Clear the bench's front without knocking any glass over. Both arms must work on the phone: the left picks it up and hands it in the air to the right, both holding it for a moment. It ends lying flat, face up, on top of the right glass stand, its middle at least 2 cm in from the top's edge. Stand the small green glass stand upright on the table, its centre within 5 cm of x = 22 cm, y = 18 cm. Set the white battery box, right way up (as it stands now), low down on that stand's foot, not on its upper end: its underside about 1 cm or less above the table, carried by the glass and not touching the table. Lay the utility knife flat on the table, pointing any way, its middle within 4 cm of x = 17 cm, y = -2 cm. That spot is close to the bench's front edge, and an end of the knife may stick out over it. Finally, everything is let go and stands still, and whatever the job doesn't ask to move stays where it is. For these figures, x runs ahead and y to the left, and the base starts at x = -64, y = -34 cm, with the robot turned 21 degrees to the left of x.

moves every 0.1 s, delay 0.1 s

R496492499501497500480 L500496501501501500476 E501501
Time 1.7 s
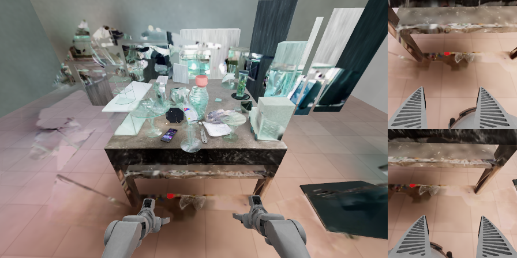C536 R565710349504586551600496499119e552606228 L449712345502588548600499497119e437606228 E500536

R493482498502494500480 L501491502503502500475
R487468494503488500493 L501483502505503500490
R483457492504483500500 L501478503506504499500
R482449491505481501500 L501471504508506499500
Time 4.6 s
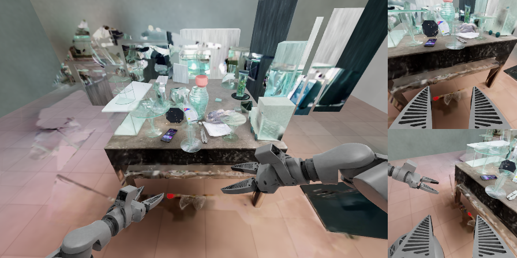C536 R530624340433565537547499588098e609595235 L453664353529554579594499466092e420595203 E500536

B521502500
B521502500
B521502500
B521503500
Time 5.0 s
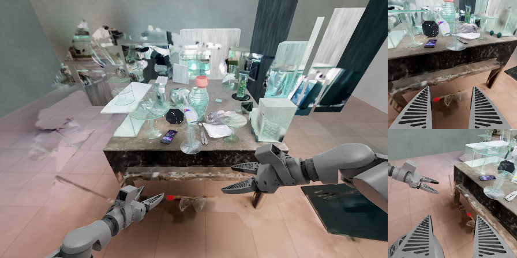C536 R533625338433565537548499588098e611596233 L455666351530554579594499465092e422596201 E500536

B521503500
B521503500
B522503500
B522503500
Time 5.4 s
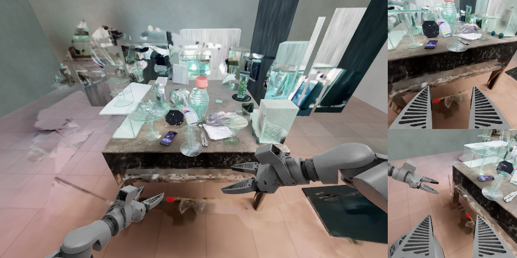C535 R532626337434565538549499587098e608597232 L454666352531554578593499464092e419597203 E500536

B522503500
B522504500
B521504500
B521504500
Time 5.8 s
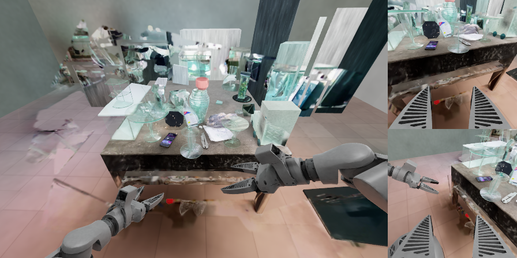C536 R531624340433565537548499588098e608595235 L453665354530554579594499465092e419595204 E500536

B521503500
B521503500
B521503500
B521503500
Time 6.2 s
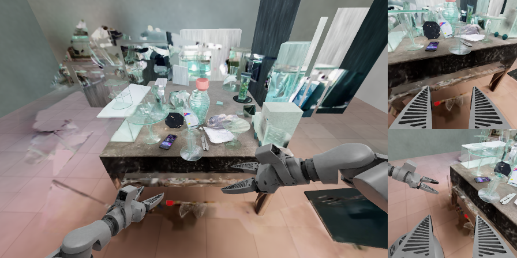C536 R529623340433565537547499588098e607595235 L451664353530554579594499466092e419595203 E500536

B522503500
B522503500
B522503500
B522504500
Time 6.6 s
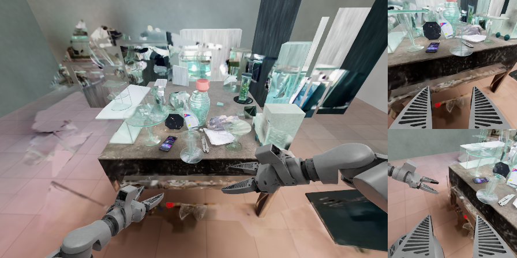C536 R530624337434565537548499588098e607595232 L452665351530554578594499465092e418595202 E500536

B521504500
B521504500
B521503500
B521503500
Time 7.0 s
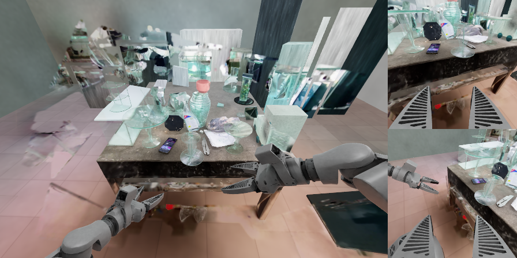C536 R528626341433565537548499588098e606597236 L450667354530554579594499465092e417597205 E500536

B521503500
B521503500
B521503500
B522503500
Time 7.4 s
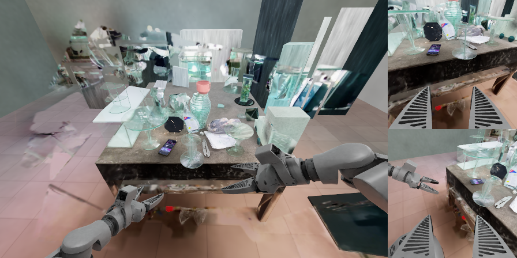C536 R524622339433565537548499588098e602593234 L446662352530554579594499465092e413593203 E500536

B522503500
B522504500
B522504500
B521504500
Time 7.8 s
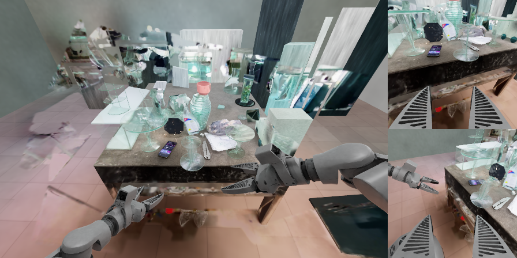C536 R528619341433565537547499588098e606590236 L451659354530554579594499466092e418590204 E500536

B521503500
B521503500
B521503500
B521503500
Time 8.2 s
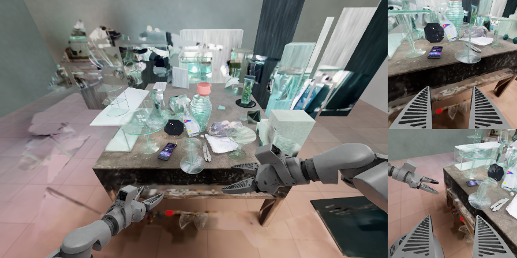C535 R527623344433565537547499588098e606594239 L450663357530554579594499466092e417594207 E500536

B521503500
B522503500
B522504500
B522504500
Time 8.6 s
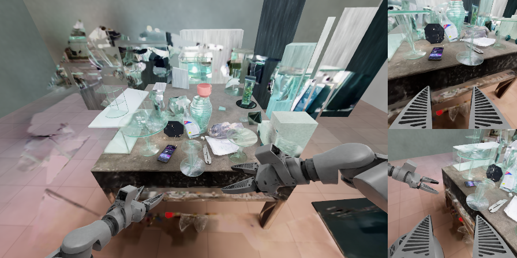C536 R528622340433565537548499588098e605593235 L450662354530554579594499465093e416593204 E500536

B522504500
B521503500
B521503500
B521503500
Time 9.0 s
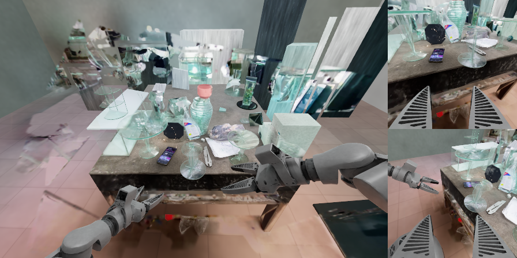C537 R529625340434565537548499588098e606597235 L451666354530554579594499465093e417597205 E500536

B521503500
B521503500
B521503500
B521503500
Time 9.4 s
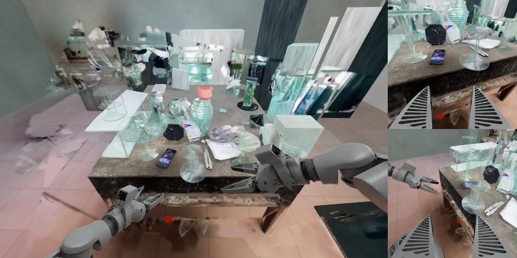C536 R529623340433565537548499588098e606594235 L451663354530554579594499465093e417594204 E500536

B522504500
B522504500
B522504500
B522503500
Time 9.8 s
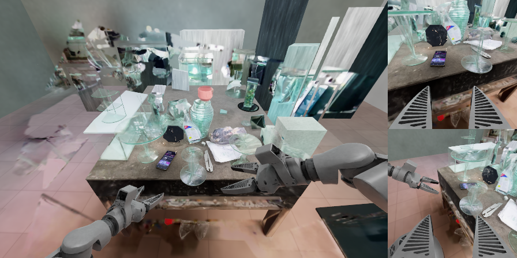C536 R529623342434565538548499588098e606594237 L452663357530554578594499465093e417594207 E500536

B521503500
B521503500
B521503500
B521503500
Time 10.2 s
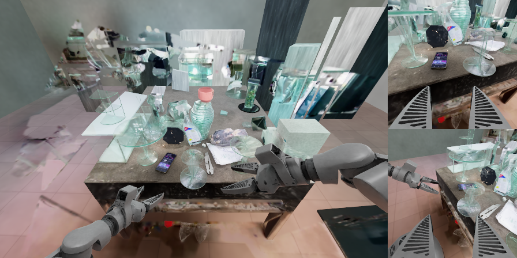C536 R527623341434565538548499588098e604594235 L449663355530554578594499465093e415594205 E500536

B521503500
B522504500
B522504500
B522504500
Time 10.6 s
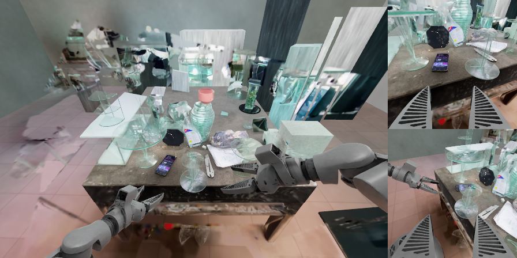C536 R527625342434565538548499587098e604596236 L450665356531554578593499464093e415596207 E500536

B522503500
B521503500
B521503500
B521503500
